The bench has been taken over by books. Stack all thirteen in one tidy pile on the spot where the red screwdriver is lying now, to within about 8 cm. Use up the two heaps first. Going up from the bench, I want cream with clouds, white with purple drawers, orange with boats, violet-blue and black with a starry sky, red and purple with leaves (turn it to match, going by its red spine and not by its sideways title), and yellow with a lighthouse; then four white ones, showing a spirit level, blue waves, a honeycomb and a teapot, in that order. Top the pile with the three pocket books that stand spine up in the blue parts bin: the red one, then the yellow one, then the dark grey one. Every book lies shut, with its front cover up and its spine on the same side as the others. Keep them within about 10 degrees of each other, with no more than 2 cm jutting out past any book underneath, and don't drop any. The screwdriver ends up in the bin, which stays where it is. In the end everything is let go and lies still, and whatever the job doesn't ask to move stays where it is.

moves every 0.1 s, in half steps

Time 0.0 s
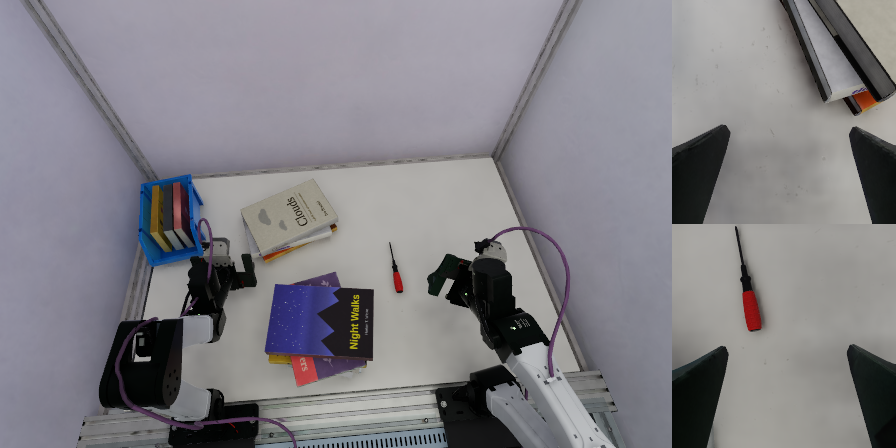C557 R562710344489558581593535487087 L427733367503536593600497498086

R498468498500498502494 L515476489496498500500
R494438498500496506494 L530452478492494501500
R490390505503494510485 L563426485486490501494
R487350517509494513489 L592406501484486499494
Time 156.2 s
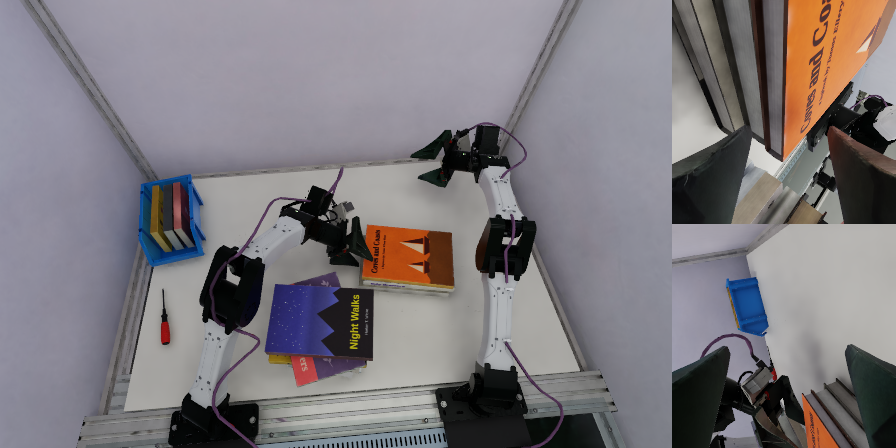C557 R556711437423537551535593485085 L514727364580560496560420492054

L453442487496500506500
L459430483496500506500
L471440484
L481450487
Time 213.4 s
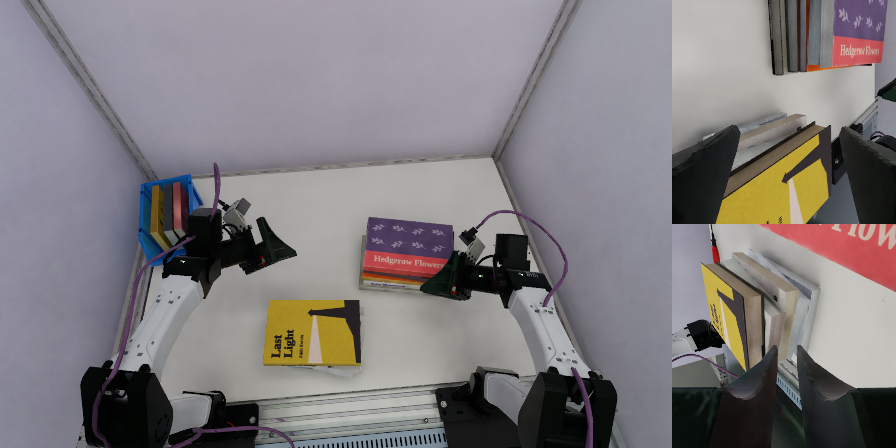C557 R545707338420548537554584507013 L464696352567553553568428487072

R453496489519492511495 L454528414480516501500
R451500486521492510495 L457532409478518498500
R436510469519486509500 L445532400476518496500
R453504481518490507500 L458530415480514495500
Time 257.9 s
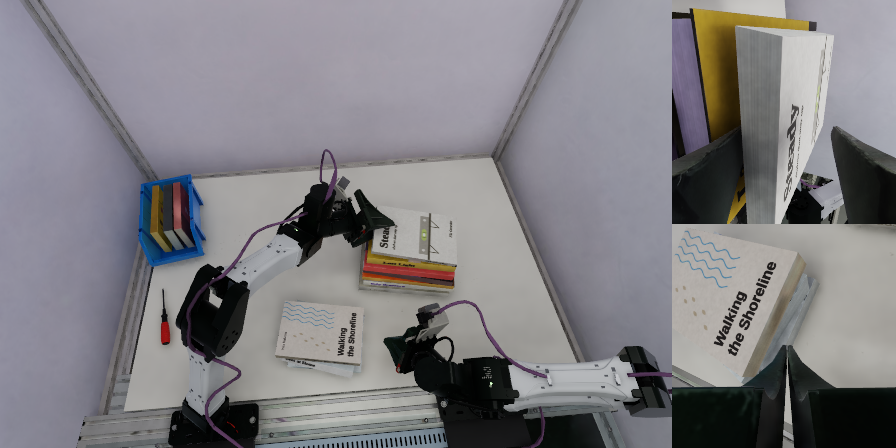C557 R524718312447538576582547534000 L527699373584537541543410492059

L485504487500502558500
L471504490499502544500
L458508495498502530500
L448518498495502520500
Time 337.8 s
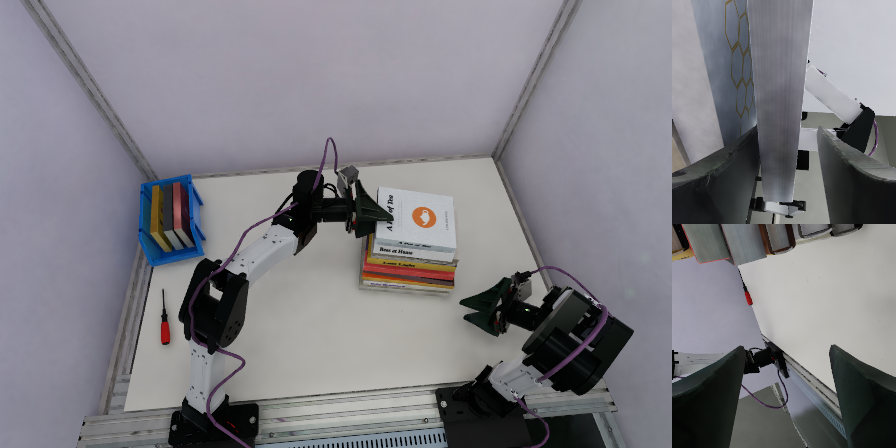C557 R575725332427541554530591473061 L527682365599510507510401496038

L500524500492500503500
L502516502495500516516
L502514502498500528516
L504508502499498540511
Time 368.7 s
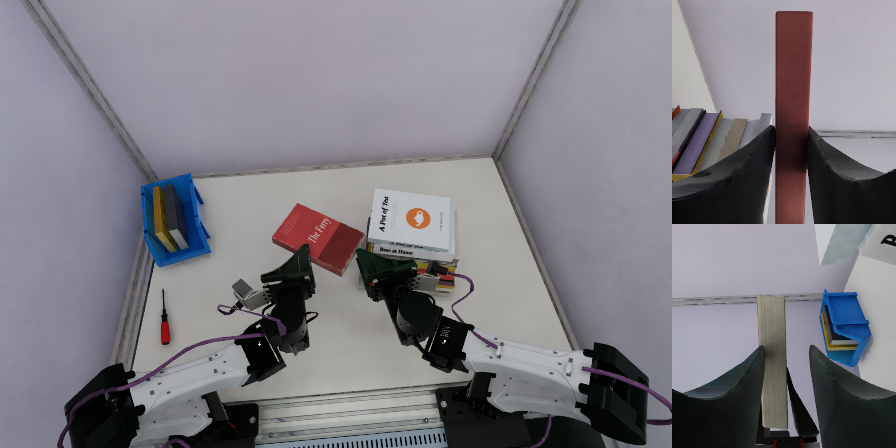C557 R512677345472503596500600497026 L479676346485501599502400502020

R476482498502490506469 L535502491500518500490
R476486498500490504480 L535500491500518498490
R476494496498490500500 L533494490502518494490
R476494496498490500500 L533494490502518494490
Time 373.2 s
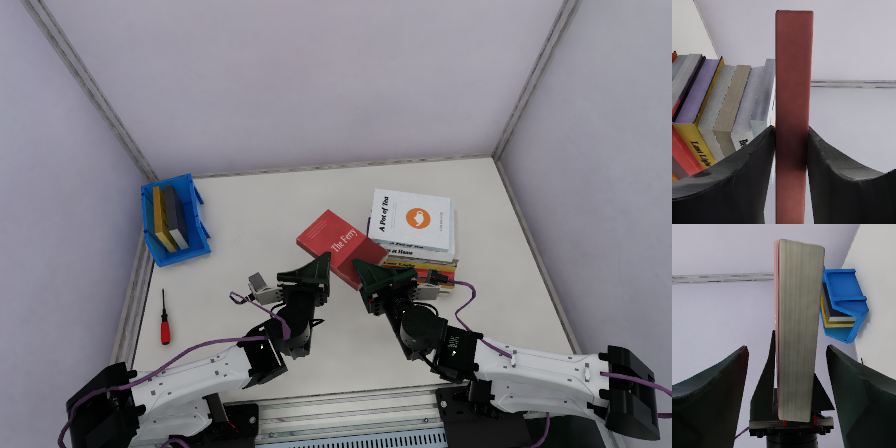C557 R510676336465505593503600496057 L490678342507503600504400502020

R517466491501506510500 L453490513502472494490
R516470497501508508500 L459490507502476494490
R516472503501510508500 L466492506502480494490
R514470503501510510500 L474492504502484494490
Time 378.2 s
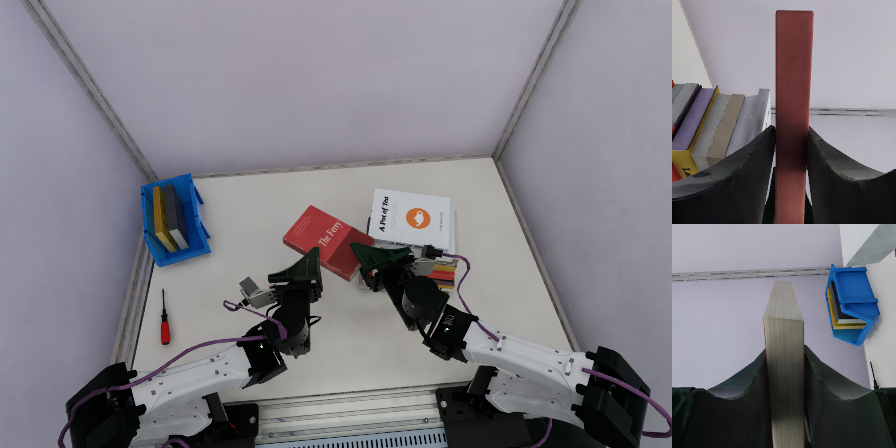C557 R509675348459503591500600496021 L485676344495501600500400501020

R502498500500500502480
R502498500500500502480
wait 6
L500502500498500502540
L500502500498500502540
L500502500498500502540
R502490500 L500502500500500502509
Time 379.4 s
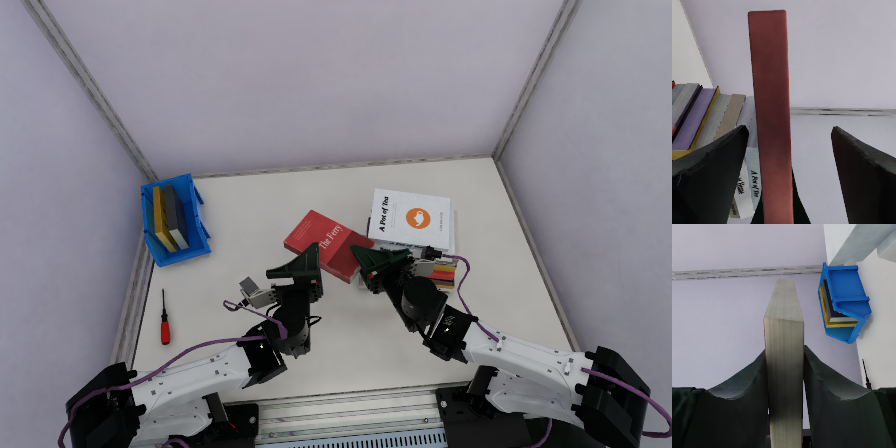C557 R509678348458506591502600495021 L485676344495501600500400501061

R502482502504502506490 L500500500500500502505
R502480502504502506490
R502480502504502506490
R500480502504500506490
R500482500504500506490
R500482500504500506490 L491500485
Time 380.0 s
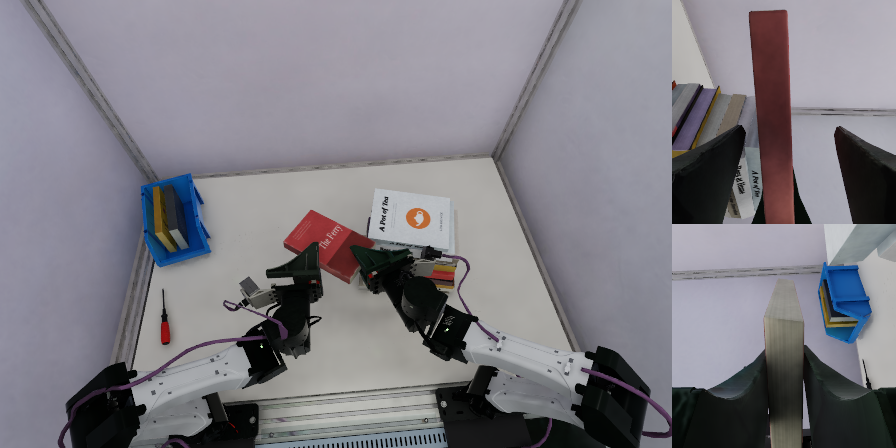C557 R509677348458505591502600495021 L485676344495501600501400501064

R500482500 L482500473
R500486500 L459502457
R500490500 L442514446
R500492500 L451526454495500508500
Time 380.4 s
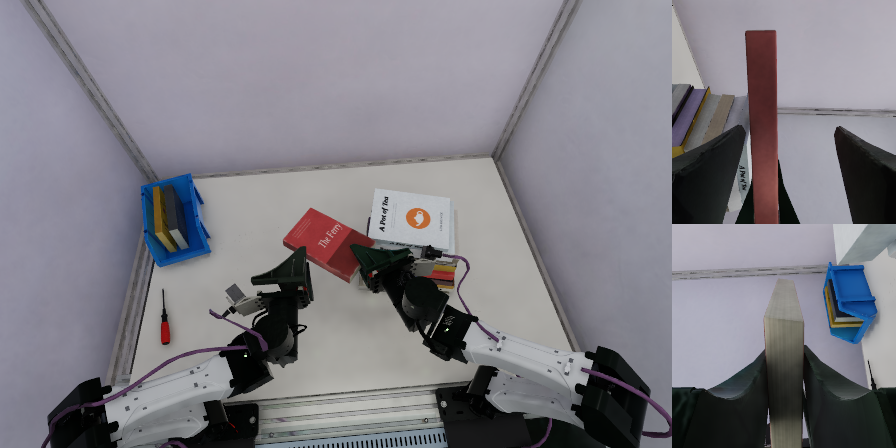C557 R509676348458504591500600496021 L478672338495499600496400498064

R500494500 L445532462493500510500
R500496500 L440538470493500512500
R500496500 L442546472491500513500
R512480507500498500490 L440548500486500523500
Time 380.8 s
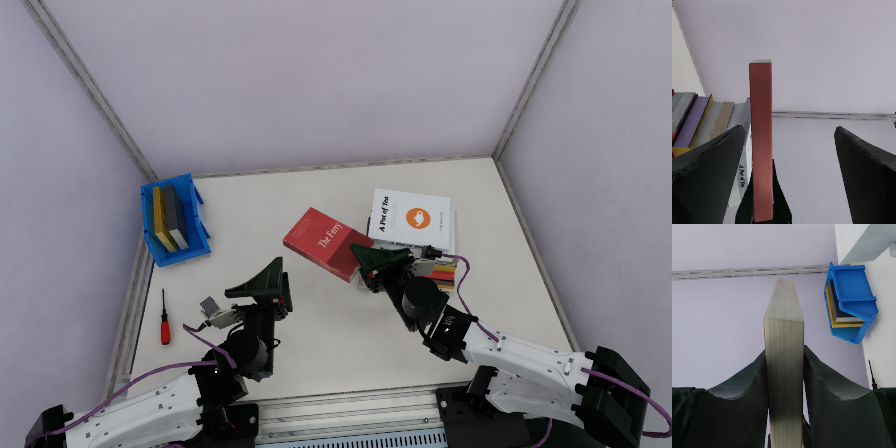C557 R509676348458503591500600496021 L467671333494498600495400498064

R523466514500494498490 L446556530481500535500
R529460516498492498490 L451564545477500540500
R539464521498486494490 L464566552473508544500
R542480523495478490490 L472556550473514542500
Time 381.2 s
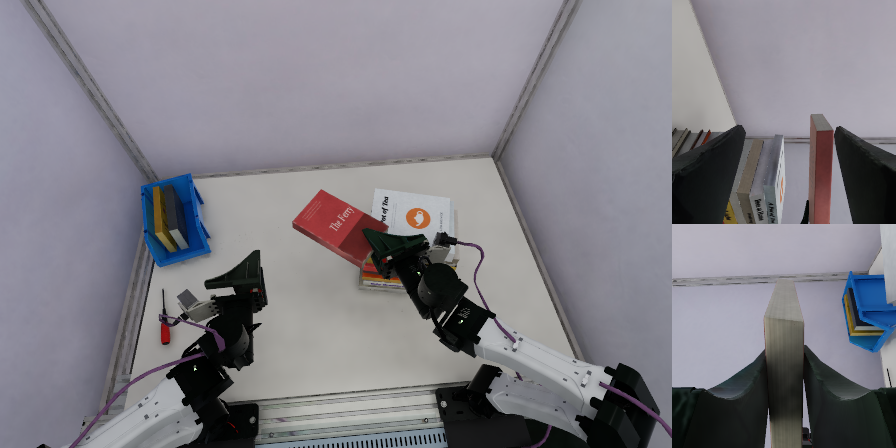C557 R516666353458498591495600500021 L454676340486505599510401506064

R535502521491474483490 L479538547475516534500
R536512523491470481490 L478528551478516532493
R533516516491466481490 L482528555476520532493
R525516512491464483490 L484528553478520530495
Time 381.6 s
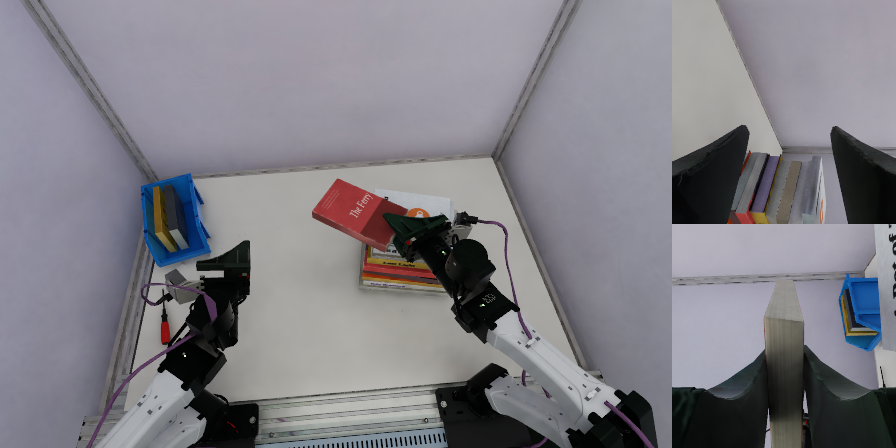C557 R527664360453501588498600498021 L445681348483514598525405518059

R531516514493464483490 L478526557478520530500
R531514516493462485490 L480522557478522530500
R525522516493462485490 L480518557480522529500
R529530518491462485490 L472510558482520527493
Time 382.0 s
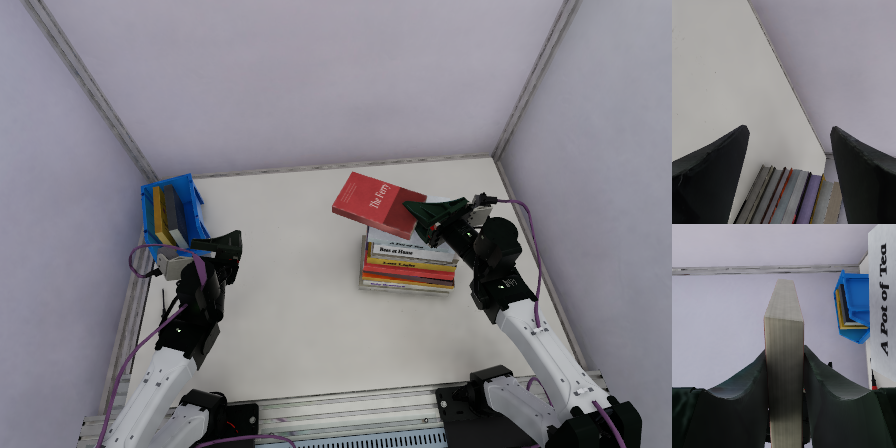C557 R537662366446502584502600498021 L437686358483526595539413530058

R531534518491462487490 L470510558482520527493
R531530516491462487490 L470510558482520527495
R533532518493462489490 L464510560482520527500
R539532519495464490490 L459510561480520527500
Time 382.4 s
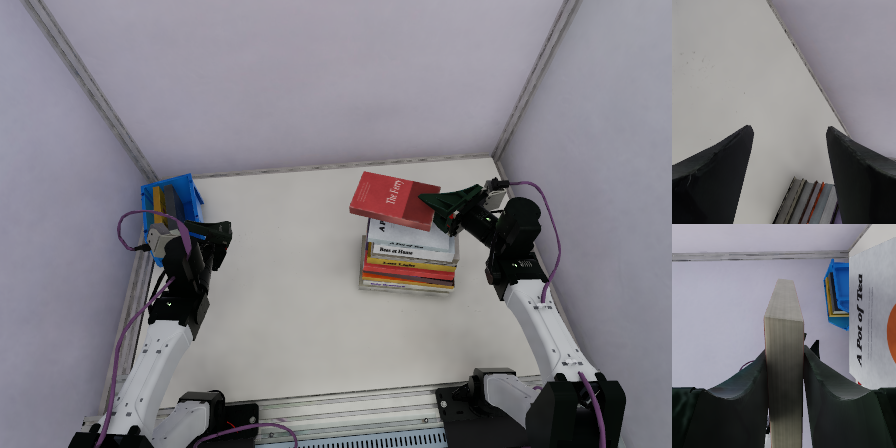C557 R545663371437506577506600497021 L428689366483535592551423538052

R537536519495464492490 L458510559482518527500
R531542514495468492490 L456510559482520527494
R525544510494470494490 L454512559480520527494
R522546508496472494490 L450512558480520527500
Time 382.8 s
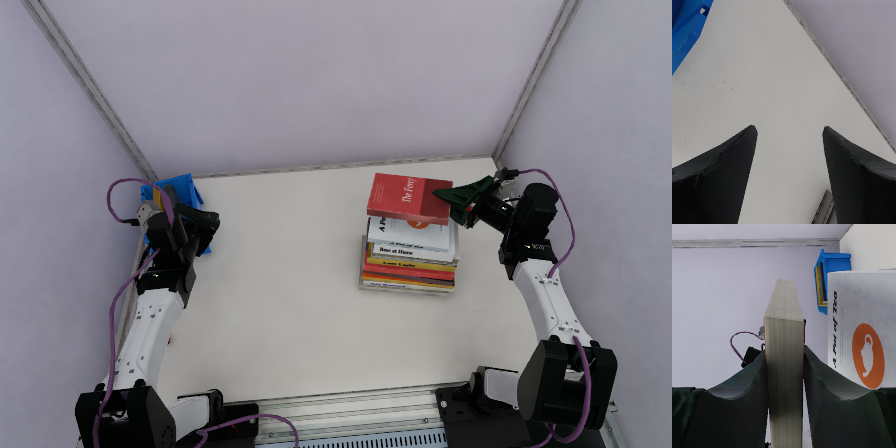C557 R553666376430508571509600497021 L418690375482543589562435544047

R508538501496476496490 L445514560480520527500
R500532496494482498490 L444518556480520527500
R493524491494488498490 L442520556478520526500
R493520491494490500490 L440520556478520524495
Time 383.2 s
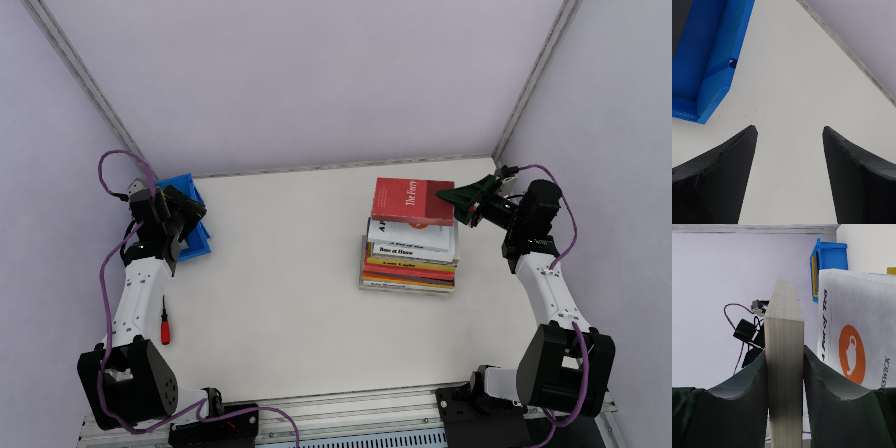C557 R555668377426508567510599499021 L407692384481550584572448547046

R494520494492492499490 L438520554480520525495
R494522496490492499490 L438522552480520525500
R494522498490494499490 L436526549478522524500
R496522500488496501490 L436528551478522524500
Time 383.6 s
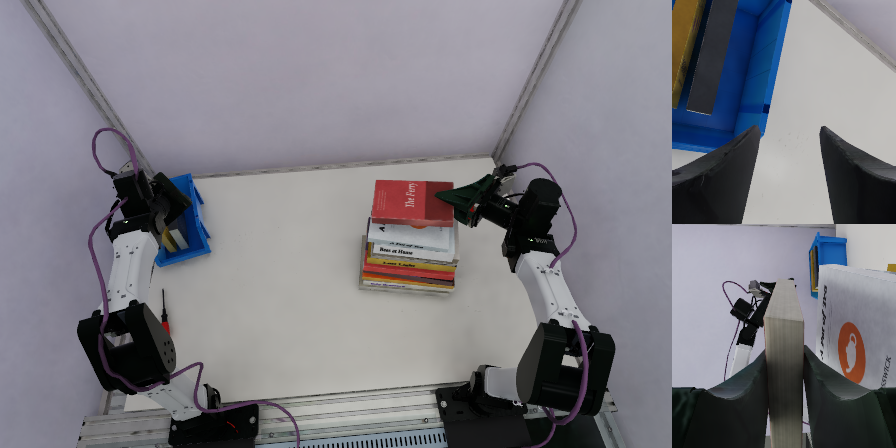C557 R554669376425508565511599500021 L395695392480557580580463546042

R498520498490498501490 L434530549478522522500
R498512498492500501490 L434534547478522522500
R498506498 L435538545478522522500
L435538543478522522500
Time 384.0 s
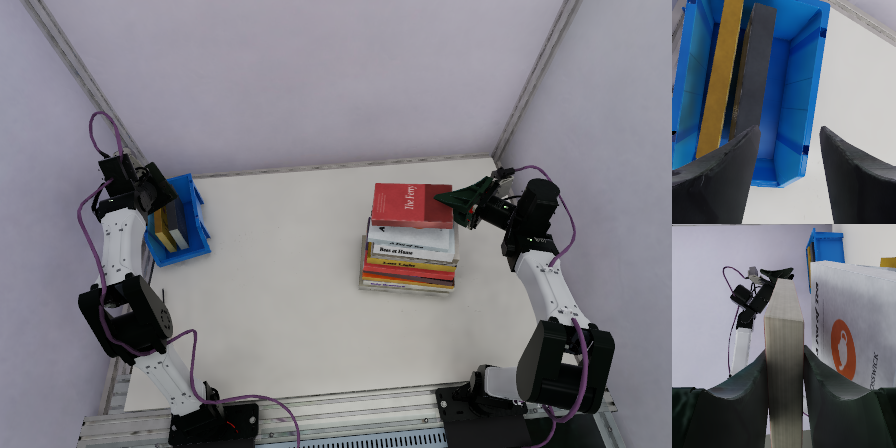C557 R554671376424511564511599496021 L382698400479562575587477543042

L439542540478522522500
L447542534480522521500
L456542527483520517500
L466538522485518513500
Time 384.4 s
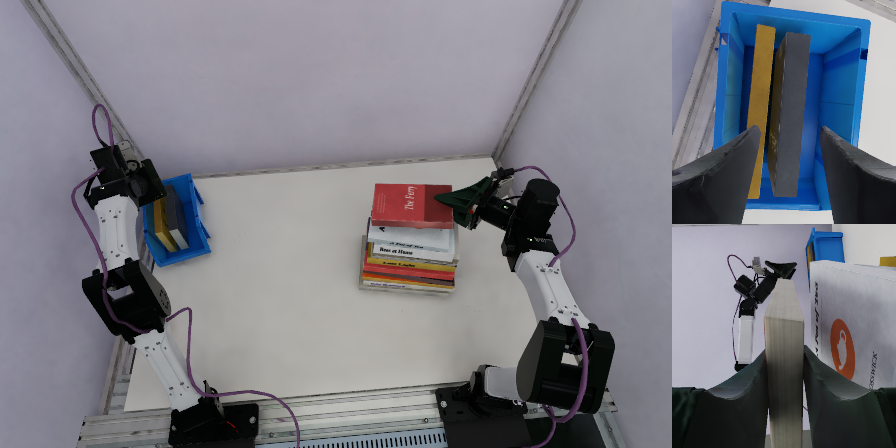C557 R554671376424511564511599496021 L373703405478567571592491538042

L477530518487514509500
L485528517489512507500
L491528513492512505500
L491528511494510506500
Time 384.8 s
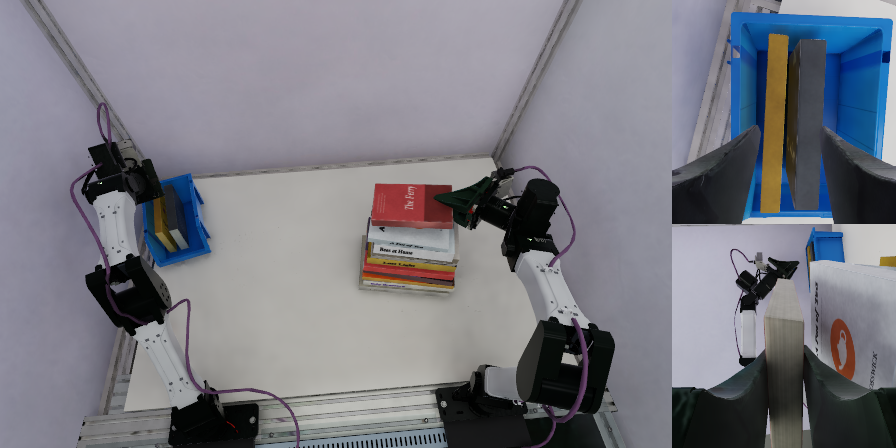C557 R554671376424511564511599496021 L369705407478570568594497533042

L491530511494508504500
L489526513496508504500
L489524515496506504500
L489524515496506504500
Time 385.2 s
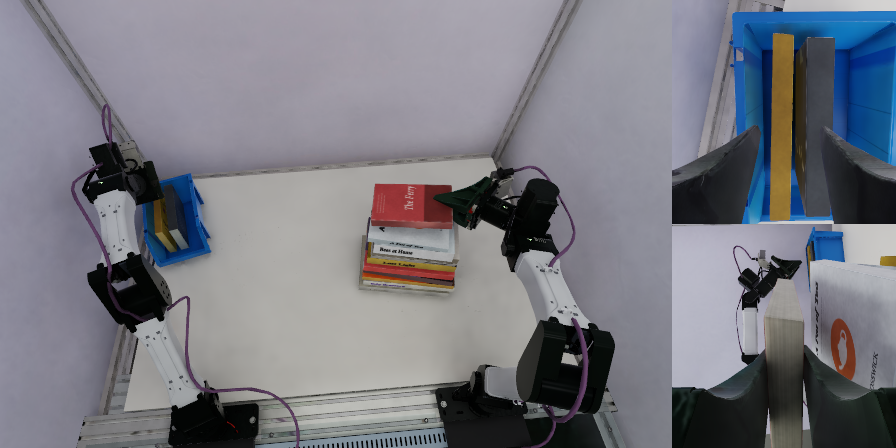C557 R554671376424511564511599496021 L368708408478571567595501530042

L493520514498504502500
L495518510
L498516506
L497514508
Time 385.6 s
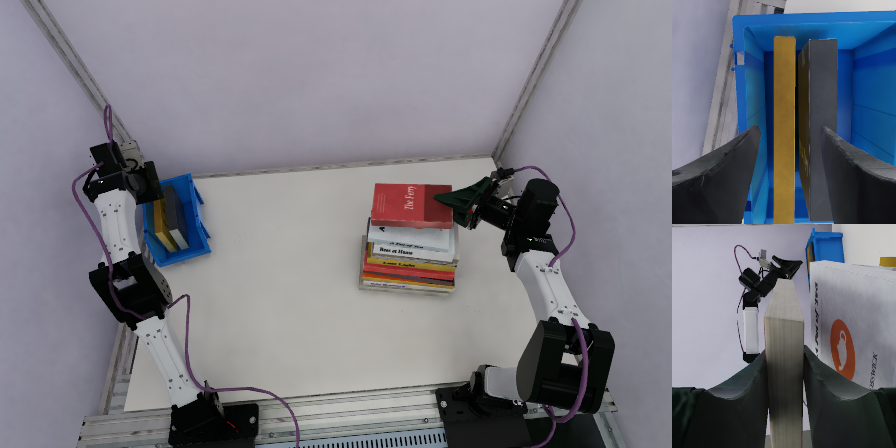C557 R554671376424511565511599496021 L367709408479572567596502529042

L497514508
L497514508
L497512508
L497512508
L499506508
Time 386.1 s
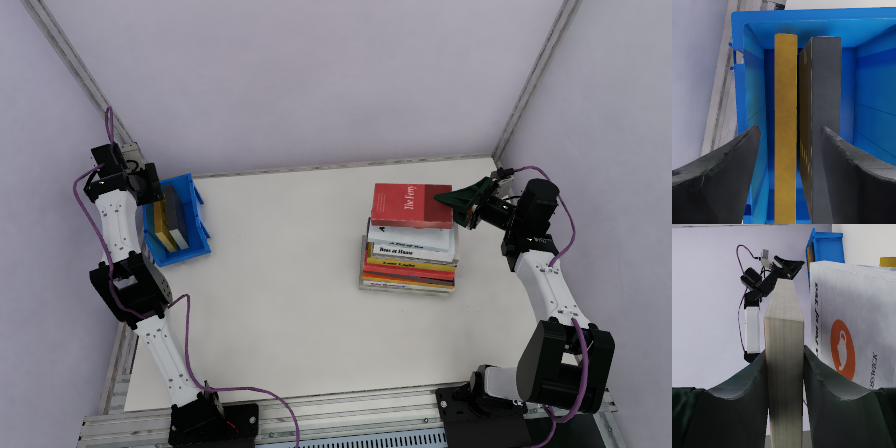C557 R554671376424511565511599496021 L367711408479573565596502529042

L499498508
L500492506
L502490506
L502492504
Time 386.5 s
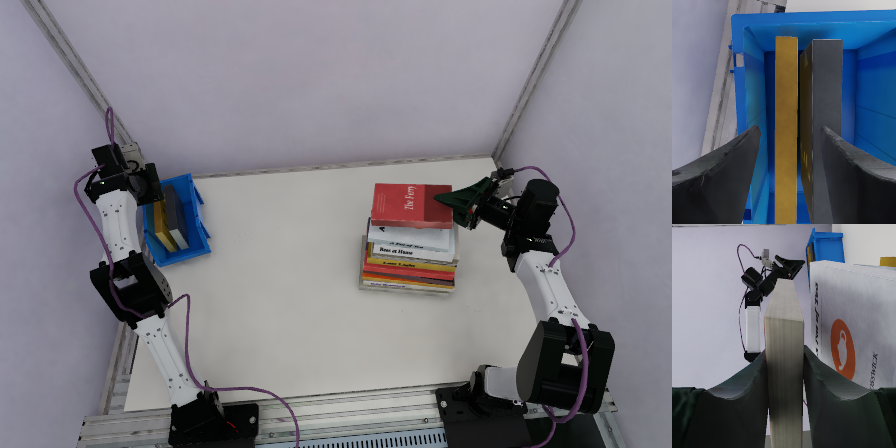C557 R554671376424511565511599496021 L367711409479572566596502529042

L502494502
L502496500
L502496500
L502496498
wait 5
R502512500
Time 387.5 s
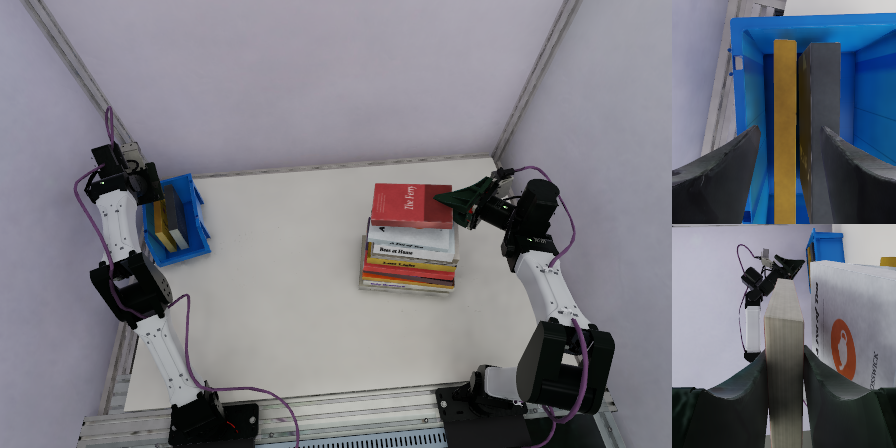C557 R554671376424511565511599496021 L367711409479572567596502528042

R506526500
R506532500
R506532502
R506530504
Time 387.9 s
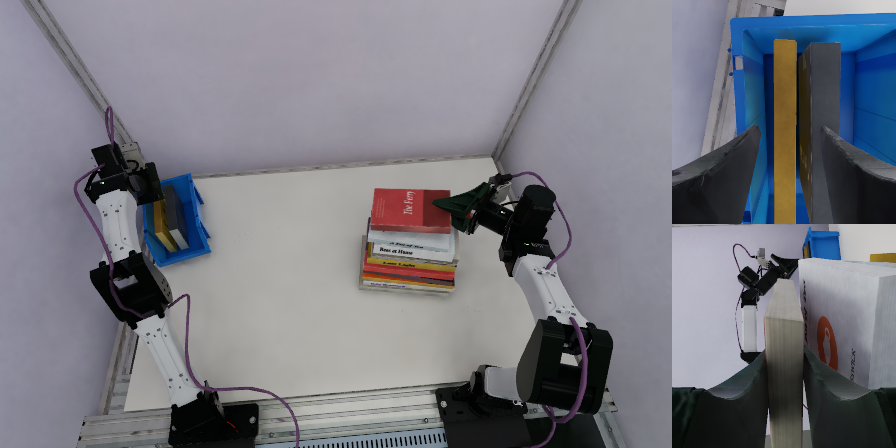C557 R554675375424511565511599496021 L367711409479572567596502528042

R506530506
R506526506
R507520509
R507514511498498500521
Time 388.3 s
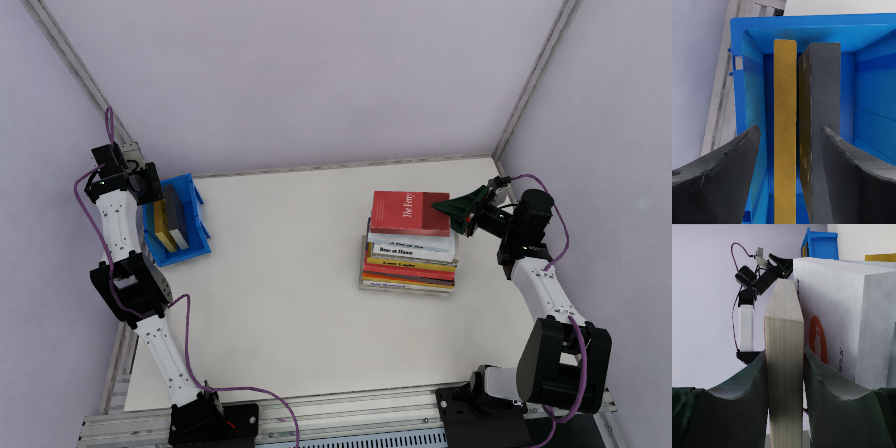C557 R554676375424510565511599498021 L367711409479572567596502528042

R507514511498498502521
R507516509496498502520
R507516509
R506518506
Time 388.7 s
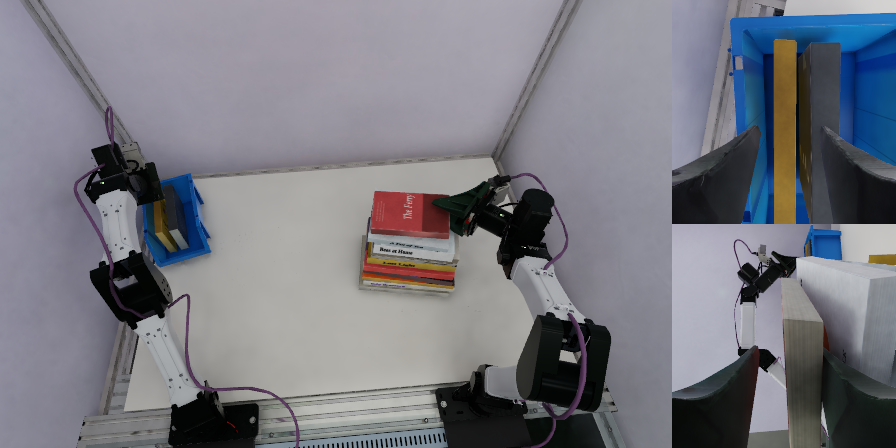C557 R554676375423508564510600499041 L367711409479572567596502529042

R506516506
R503518508494502498500
R503514508493506483516
R502512506492508467516
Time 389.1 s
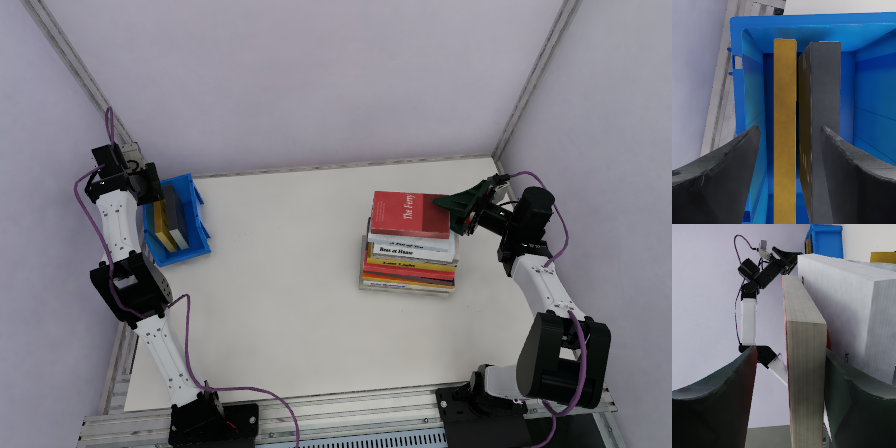C557 R554675375422510562511599499049 L367711409479572567596502529042

R502512506491510453513
R500520500488510443500
R497514492488506441500
R497508488488502439500
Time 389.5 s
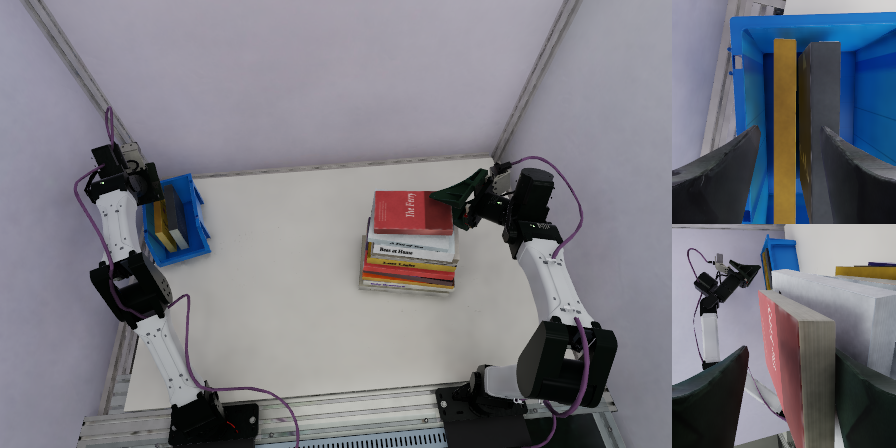C557 R554675378430530565535594494056 L367711409479572567596502529042

R497508486486500441500
R499510486484498441500
R511512481487498457500
R524510478492498471500
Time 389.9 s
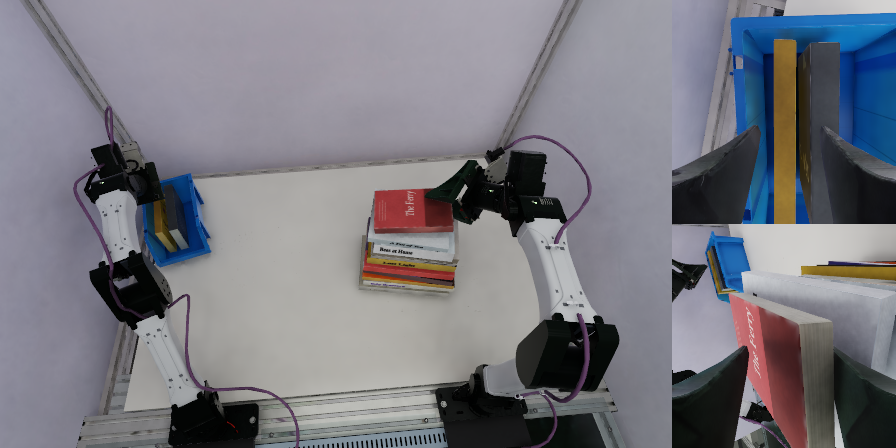C557 R553676378439550562557582490056 L367710409479571567596502529042

R534508474495500486500
R536498479499500492500
R538496481
R536496481
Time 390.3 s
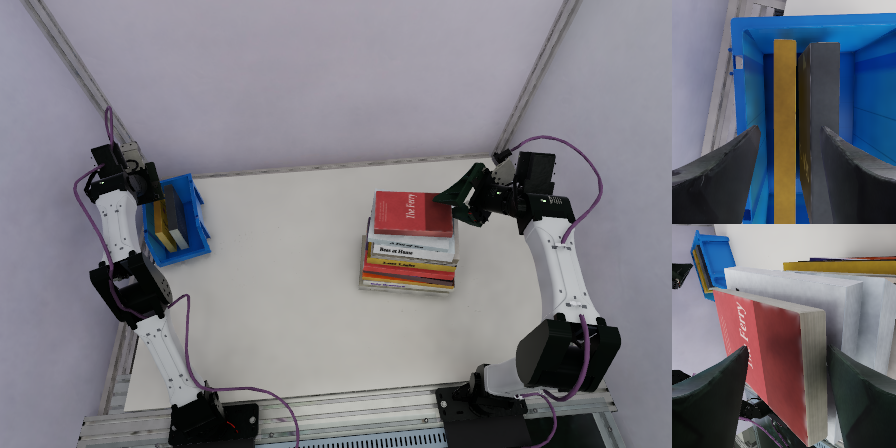C557 R559677377441553561560579489056 L367710409479571567596502529042

R534496480
R531496482
R527478484
R521454484502494500500
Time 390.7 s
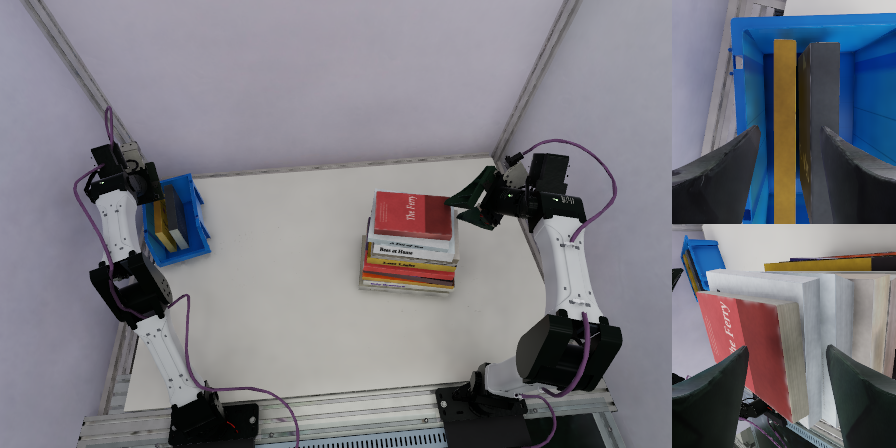C557 R565678376444556561561578485056 L367710409479571567596502529042

R517436483504492502500
R515432481504492502500
R504454478502492504500
R496474478500494504500
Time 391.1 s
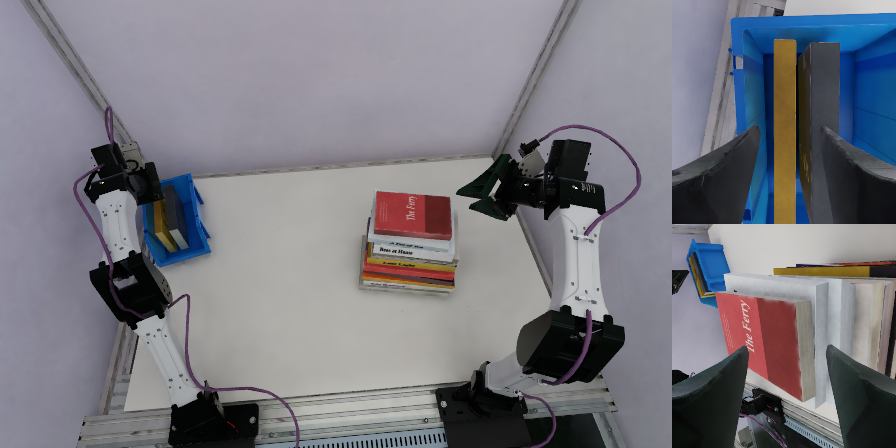C557 R570670376445555562562577487056 L367710409479571567596502529042

R488486477498494506500
R487486481500494506500
R487484485502494504500
R489484487504494504500
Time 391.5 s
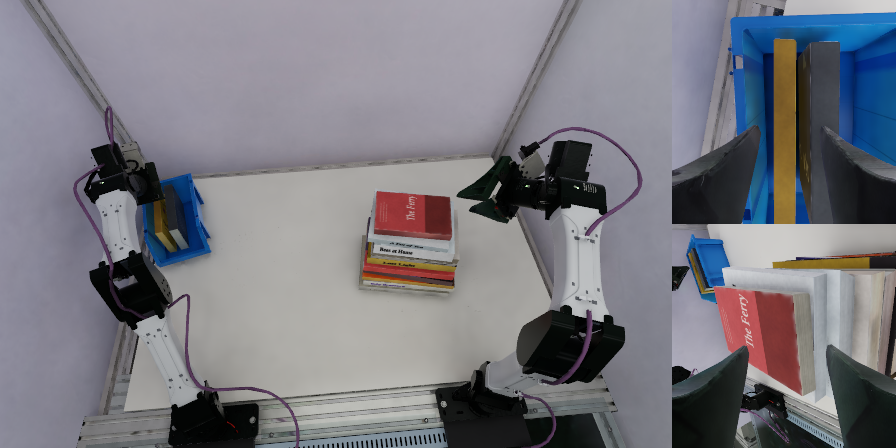C557 R570671375443556561561578486056 L367710409479571567596502529042

R491484489504496504500
R493484491
R494486494
R496488496
